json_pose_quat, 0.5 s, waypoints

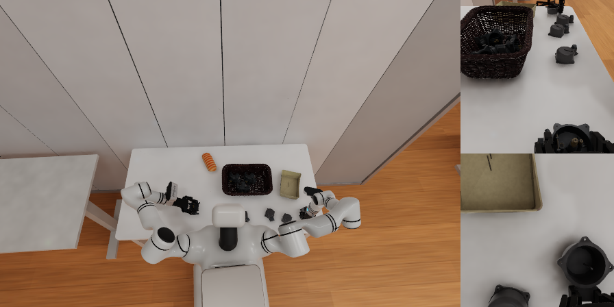R 201 -455 24, 0 -2 -100, -29 -96 2, 20. L 288 180 83, -1 -75 -67, -100 2 -1, 54. Camera -190 -2 1444, 51 -3 -86, -5 -100 0
{"right": {"position": [0.201, -0.455, 0.024], "rotation": [0.008, 0.989, -0.146, 0.001], "gripper": 0.020}, "left": {"position": [0.288, 0.180, 0.083], "rotation": [0.289, 0.637, -0.654, 0.289], "gripper": 0.054}}

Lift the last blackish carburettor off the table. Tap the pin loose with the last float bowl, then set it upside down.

{"right": {"position": [0.201, -0.457, 0.024], "rotation": [0.008, 0.989, -0.146, 0.002], "gripper": 0.033}, "left": {"position": [0.288, 0.178, 0.071], "rotation": [0.291, 0.636, -0.653, 0.290], "gripper": 0.062}}
